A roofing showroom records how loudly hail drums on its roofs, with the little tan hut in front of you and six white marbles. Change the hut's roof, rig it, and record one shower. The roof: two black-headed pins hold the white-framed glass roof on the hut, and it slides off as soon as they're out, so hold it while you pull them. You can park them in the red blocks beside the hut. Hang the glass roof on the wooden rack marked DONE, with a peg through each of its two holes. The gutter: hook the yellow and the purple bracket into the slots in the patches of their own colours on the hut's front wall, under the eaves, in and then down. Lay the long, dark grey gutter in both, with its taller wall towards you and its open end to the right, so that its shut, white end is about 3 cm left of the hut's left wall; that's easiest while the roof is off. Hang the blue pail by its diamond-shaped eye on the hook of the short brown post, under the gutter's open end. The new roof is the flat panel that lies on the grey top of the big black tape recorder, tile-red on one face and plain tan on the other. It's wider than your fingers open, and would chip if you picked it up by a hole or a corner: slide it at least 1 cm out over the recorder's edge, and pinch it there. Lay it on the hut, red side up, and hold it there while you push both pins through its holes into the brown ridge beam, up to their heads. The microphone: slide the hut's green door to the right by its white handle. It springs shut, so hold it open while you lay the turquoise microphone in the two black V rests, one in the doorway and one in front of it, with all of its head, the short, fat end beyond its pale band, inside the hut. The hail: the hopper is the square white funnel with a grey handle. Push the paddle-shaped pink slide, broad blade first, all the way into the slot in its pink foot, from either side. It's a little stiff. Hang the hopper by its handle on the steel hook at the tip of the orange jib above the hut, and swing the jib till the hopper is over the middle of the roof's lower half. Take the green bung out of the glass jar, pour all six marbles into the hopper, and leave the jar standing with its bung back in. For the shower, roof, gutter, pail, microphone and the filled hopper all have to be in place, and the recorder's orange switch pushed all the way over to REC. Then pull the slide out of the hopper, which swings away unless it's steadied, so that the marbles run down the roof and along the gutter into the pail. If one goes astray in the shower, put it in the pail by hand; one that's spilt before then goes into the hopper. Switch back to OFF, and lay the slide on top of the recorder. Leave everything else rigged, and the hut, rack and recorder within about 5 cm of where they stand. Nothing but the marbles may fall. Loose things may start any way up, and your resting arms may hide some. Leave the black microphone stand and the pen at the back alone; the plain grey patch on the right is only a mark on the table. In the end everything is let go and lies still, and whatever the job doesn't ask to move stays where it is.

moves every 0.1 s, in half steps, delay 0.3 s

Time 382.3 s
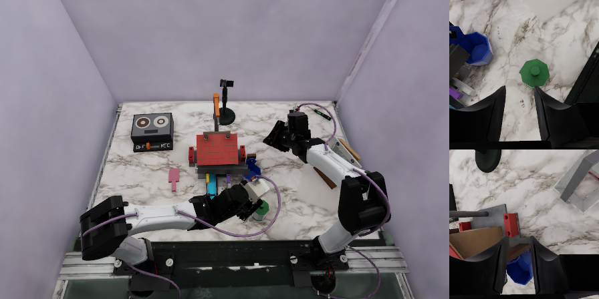C557 R551703398472564571588547492030 L531707332569550552558505419041

R517468528513536475500 L524478503501490489500
R521480524512540474500 L516460510504488486500
R526490523507542472500 L515454514505488485500
R526496520506542471500 L515456514505488485500
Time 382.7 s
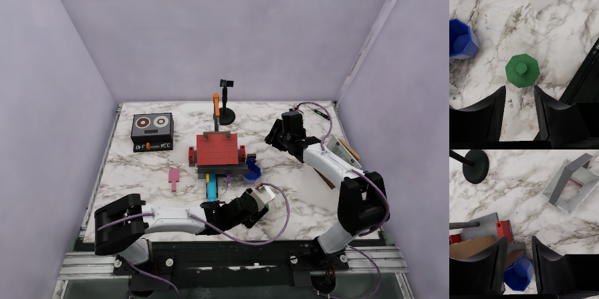C557 R553701399488564576591537483034 L534714328566554552560504420041

R526494520506542471500 L513456512505490488500
R527492519507542472500 L513458512505490488500
R527490519507544472500 L512458511504490489500
R527490516509544471500 L512460511504490489500
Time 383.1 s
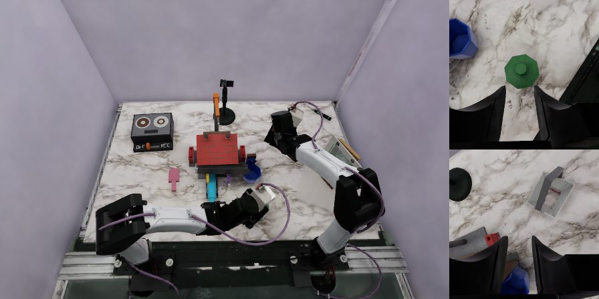C557 R556701401511563577592523468034 L534714328566554553561503421041

R528492513508544469500 L512460511504490489500
R526494509508542469500 L512458511505492488500
R526494509508542469500 L512458511505492488500
R522504507507542475500 L512458511506492489500
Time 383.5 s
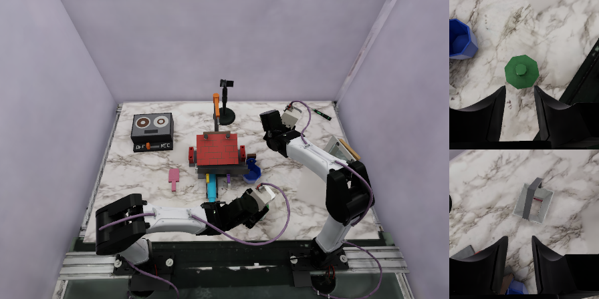C557 R560701403535558574587510452034 L535714329566553553561503421041

R519512507507542481500 L512460511505492490500
R508520509506534489500 L512460511505492490500
R501522507506526495500 L512460511505492490500
R495518507507518499500 L512460511505492490500
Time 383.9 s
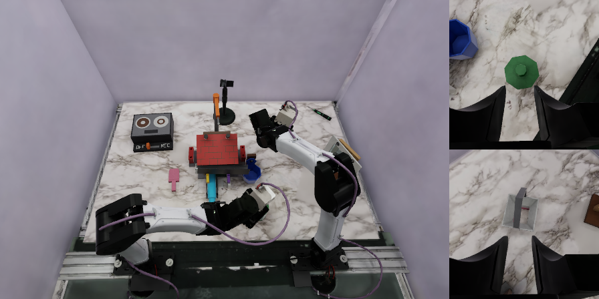C557 R563702404555550567578499437034 L535714329566553553561502421041

R491512508507512502500 L512460511505492490500
R488508511508510503500 L509464508505492490500
R488508513507508502500 L504476504502494493500
R486510515507508502500 L499488501
